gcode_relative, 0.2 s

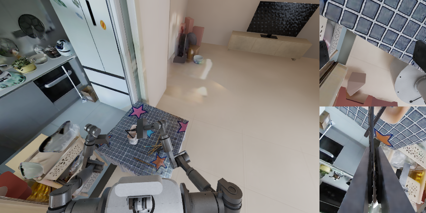R 569 159 260, 28 72 -64, -92 1 -40, 2. L 478 435 160, 0 0 -100, -1 -100 0, 94. Camera -47 -66 1257, 67 -3 -74, -5 -100 -1

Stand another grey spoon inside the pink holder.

T1 G91 G1 X45.3 Y17.6 Z13.7 A11.7 B11.0 C-6.9 S0.0
